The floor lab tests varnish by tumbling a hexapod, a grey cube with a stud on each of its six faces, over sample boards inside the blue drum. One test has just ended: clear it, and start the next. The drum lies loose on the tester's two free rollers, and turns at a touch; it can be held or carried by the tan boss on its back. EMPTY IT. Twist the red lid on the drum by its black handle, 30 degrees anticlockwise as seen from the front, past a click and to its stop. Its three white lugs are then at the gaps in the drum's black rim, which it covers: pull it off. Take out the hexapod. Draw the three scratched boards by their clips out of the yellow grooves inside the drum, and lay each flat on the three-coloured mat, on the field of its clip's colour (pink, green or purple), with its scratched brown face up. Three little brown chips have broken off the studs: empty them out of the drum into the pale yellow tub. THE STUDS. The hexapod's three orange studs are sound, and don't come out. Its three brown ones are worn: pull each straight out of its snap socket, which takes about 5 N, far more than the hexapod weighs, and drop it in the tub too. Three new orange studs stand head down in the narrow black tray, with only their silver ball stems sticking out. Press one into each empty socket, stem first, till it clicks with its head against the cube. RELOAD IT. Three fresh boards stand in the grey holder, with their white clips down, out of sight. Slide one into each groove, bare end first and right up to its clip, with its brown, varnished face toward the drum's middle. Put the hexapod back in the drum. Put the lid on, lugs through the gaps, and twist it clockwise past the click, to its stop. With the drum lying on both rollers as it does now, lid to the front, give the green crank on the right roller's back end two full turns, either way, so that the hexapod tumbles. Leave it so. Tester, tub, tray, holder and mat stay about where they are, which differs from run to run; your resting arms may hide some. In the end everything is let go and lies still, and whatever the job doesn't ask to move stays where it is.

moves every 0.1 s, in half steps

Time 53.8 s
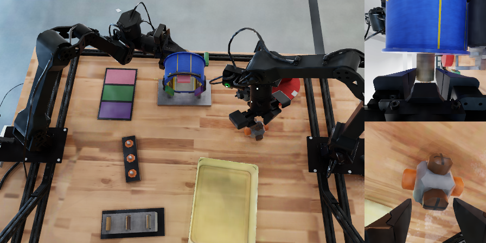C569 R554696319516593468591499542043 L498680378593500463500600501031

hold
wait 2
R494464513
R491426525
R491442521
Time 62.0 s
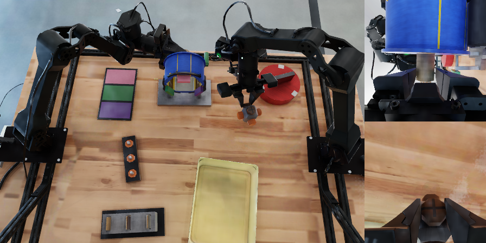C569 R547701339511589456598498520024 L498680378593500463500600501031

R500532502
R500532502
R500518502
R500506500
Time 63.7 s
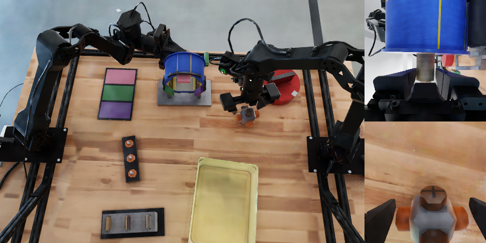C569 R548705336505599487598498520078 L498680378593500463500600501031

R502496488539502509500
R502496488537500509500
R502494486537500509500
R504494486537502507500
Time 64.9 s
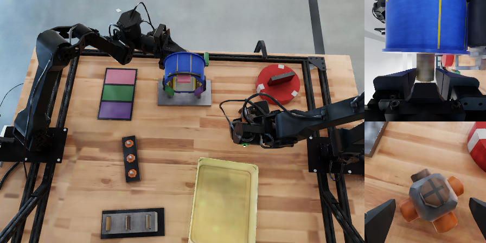C569 R549701329488576564598499519078 L498680378593500463500600501031

R503498492524500505500
R503498492520502503500
R503496494522502503500
R503496490524500505500
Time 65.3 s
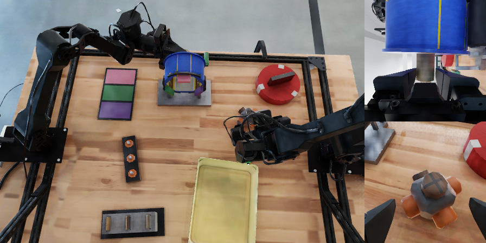C569 R549700328486564575598499519078 L498680378593500463500600501031

R505498493524500505500
R503498492522502505500
R503496492522502505500
R503496494518500502500
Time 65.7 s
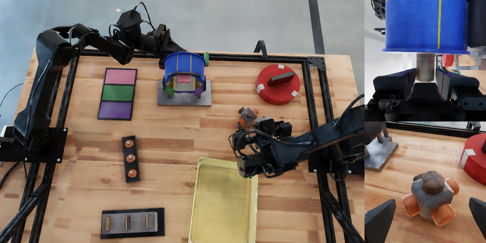C569 R550699327484551584598499519078 L498680378593500463500600501031

R501498496510500501500
hold
hold
hold
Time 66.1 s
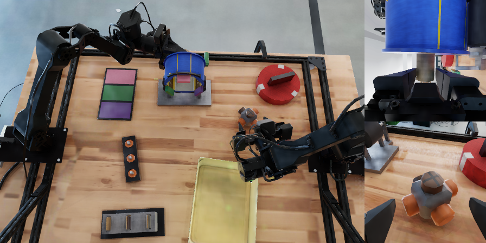C569 R550699326484549586598498519078 L498680378593500463500600501031

hold
R504500501500486502500
R508500499500474502500
R508500499500468500500
R506500497500468502500
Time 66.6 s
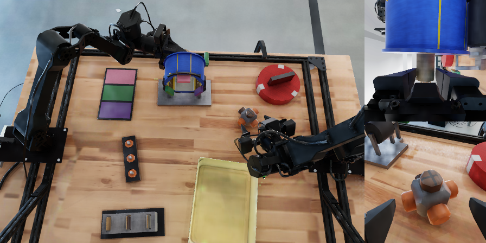C569 R551699326470549582594499535078 L498680378593500463500600501031

R508502499500480500500
R506500499500482500500
R506498499500478502500
R506500499500480500500
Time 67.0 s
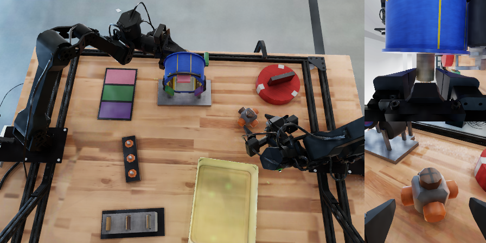C569 R552699326457549576587500549078 L498680378593500463500600501031

R504500499500478500500
R508500499500476502500
R506502499500478502500
R502500498500490500500
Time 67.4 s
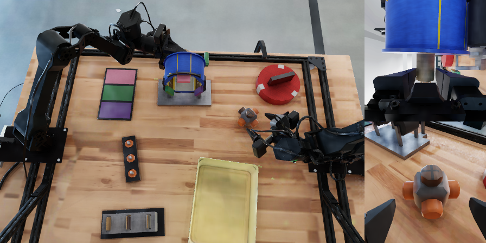C569 R553700326447550569580501560078 L498680378593500463500600501031

hold
hold
hold
hold
R493504509 L500500502500500500519
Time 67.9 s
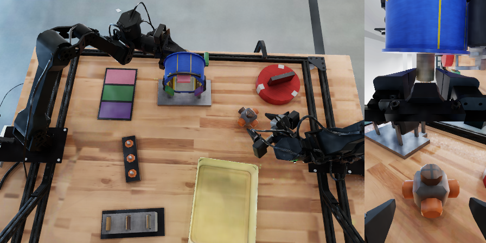C569 R553700326448550569580501560078 L498680378593500463500600501031

R486508516 L500502500500500500519
R488508515 L500500500500500500516
R490510513 L489500505
R490514515 L479500507502500502500
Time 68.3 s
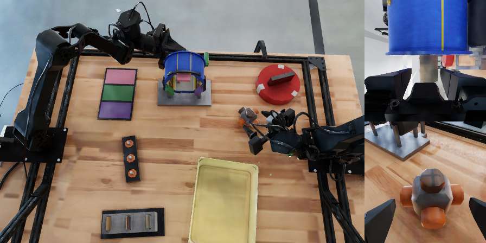C569 R551702329448550569580502560078 L497680378593500463500600501048

R486514516 L474500511501500504500
R486512516 L475502509
R488512517 L475502509499500504500
R486512516 L477500509
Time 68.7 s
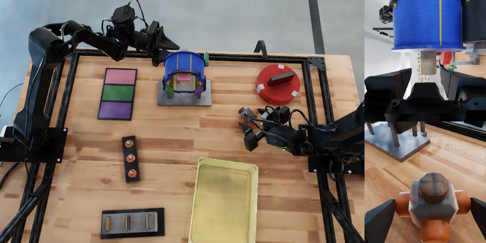C569 R548704332448551569580502560078 L492680380593503464498600502048

R491508509 L476500511501500504500
R498502504 L474502511
R502502500500500500460 L475500509502500502500
R500502500500500500460 L475500509501500504500
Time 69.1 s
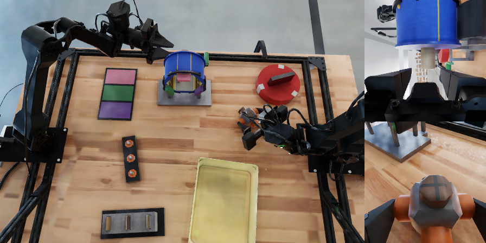C569 R547705333447551568580502560076 L487680382593505464496600503048

R502490500500500500460 L481500508
R502478500500500500460 L485502506
R500474500500500500460 L489502505
R500474500 L490500503
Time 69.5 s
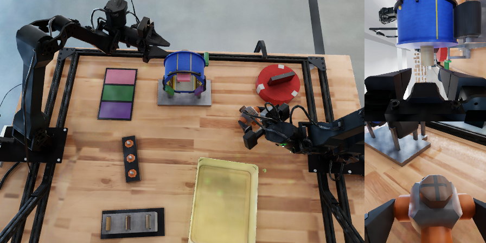C569 R548701333448551568580501560076 L484680383593506464495600503048

R500476500 L492500503
R500486500 L494500501
R498488500 L496500501502500502500
R498486500 L494502501
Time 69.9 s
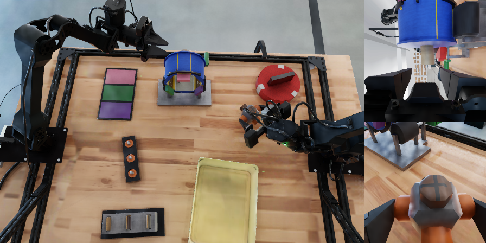C569 R548698333448551568580501560076 L483680384593507464494600504048

R500484500 L494500501
R500484500 L494500501
R500486500 L494500501
R500488500 L494500501
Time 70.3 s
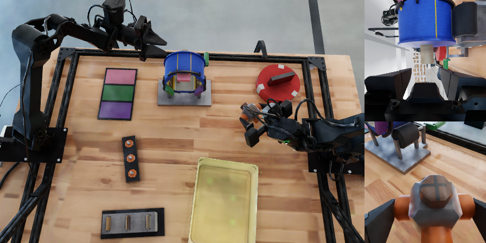C569 R548696333448551568580501560076 L482679384593507464494600504048

R500488500 L496502501
R498488500 L496502501
R500490500
R500492500 L496500501
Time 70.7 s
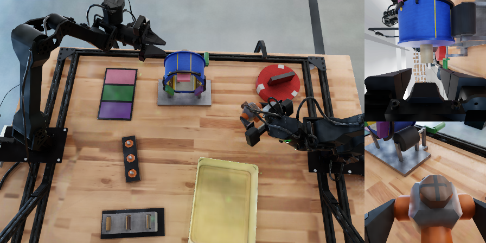C569 R548694333448551568580501560076 L481680385593507464494600504048

R500492500
R500494500
L496502501500500502500
L494502503
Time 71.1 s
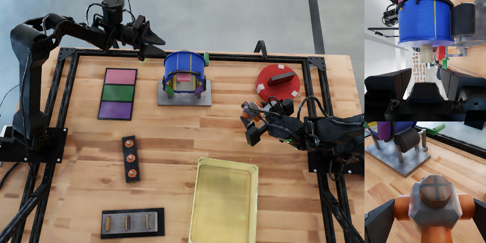C569 R548693333447551568580501560076 L480680385593508464493600504048

L494500503
L492498503
L492498503
L492500503500500502500
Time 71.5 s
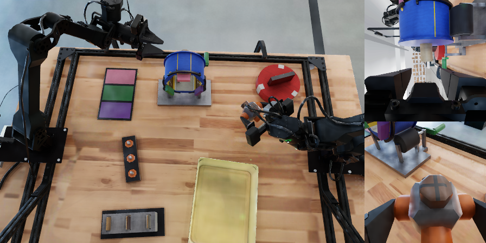C569 R548693333447551568580502560076 L479680385593508464493600504048

L494500501
hold
hold
hold
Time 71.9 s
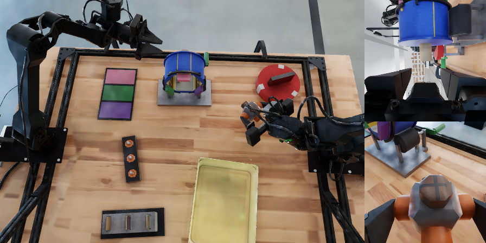C569 R548693333447551568580502560076 L478680386593509464492600504048

hold
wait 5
L517484496515500496500
L555436483544502483500
L598372456579502466500
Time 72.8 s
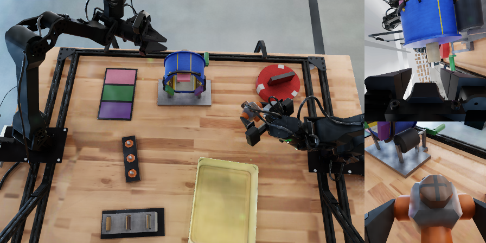C569 R547693333447551568580502560076 L485671383593509464499597524048

L620314429599502448500
L609288407598498440500
L579302403582496442500
L543364429551496460500
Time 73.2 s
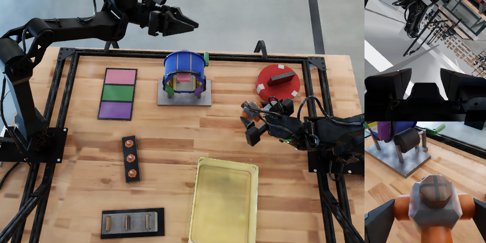C569 R547693333447551568580502560076 L505632366594495467530559575048

L516444472520498482500
L502492496
L500504502
hold
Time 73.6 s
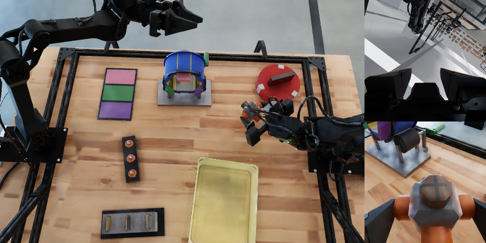C569 R547693333447551568580502560076 L506628364594493467532554578048

L500504500
L500504500
hold
L504504497
L516510486500498500500
L532516470502494500500
L548524452504492501500
L556532437506492501500
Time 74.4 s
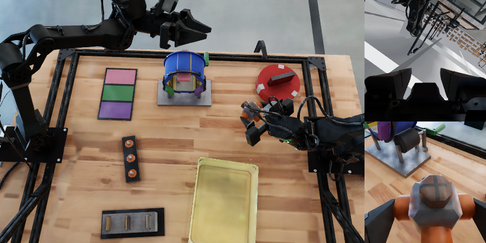C569 R547693333447551568580502560076 L513632357595494470529552580048

L563544419506490503500
L564550405507488505500
L560556391511488505500
L554562380515488508500
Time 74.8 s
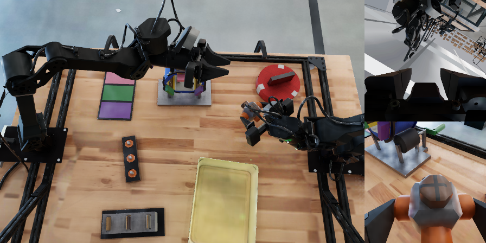C569 R547693333447551568580502560076 L525642336597499477521547586048

L542568372519488510500
L531572365523488511500
L517572363525488511500
L503572365527488511500
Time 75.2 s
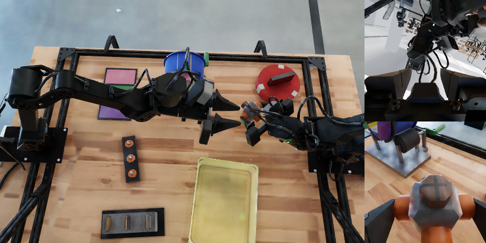C569 R547693333447551568580502560076 L531656309598509485511534594048

L488568369529490512500
L477566380529490512500
L469560391529492510500
L465552407527494507500
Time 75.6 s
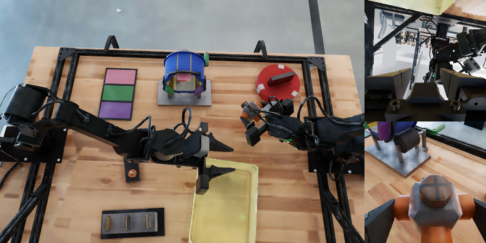C569 R547693333447551568580502560076 L526668285598519493504514599048

L465542423525496507500
L467532439521496507500
L473524456516496504500
L483516476510498503500
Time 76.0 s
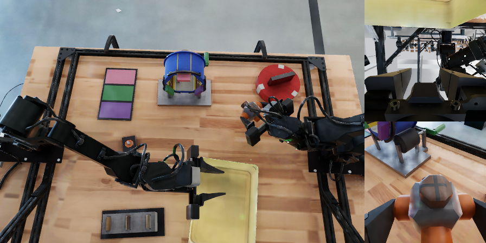C569 R547693333447551568580502560076 L520673273597522497502501600048

L493508491
hold
hold
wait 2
R494494471500488500490
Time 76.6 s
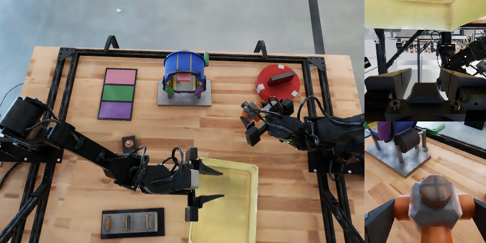C569 R547692332446550568579502561076 L519674272597523498502500600048

R487488442502476500490
R486488432502472500490
R488488432502472502490
R487486430502472502490
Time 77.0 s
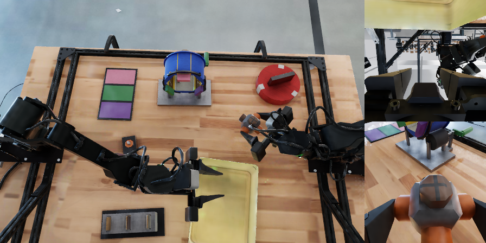C569 R544690319434549557566502575076 L519674272597523498502500600048

R486486432502474502490
R486484432502474502490
R487484430502472502490
R486486434502474502490
